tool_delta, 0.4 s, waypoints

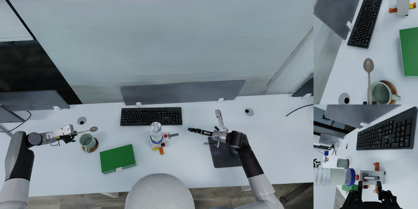R 186 1073 436, -82 42 39, 51 85 13, 29. L -492 1011 395, 38 81 45, 32 34 -89, 11. Camera 1252, -2 87 50, 100 2 0

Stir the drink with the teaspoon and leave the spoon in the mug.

R501500501500500500501 L502493503497499523489
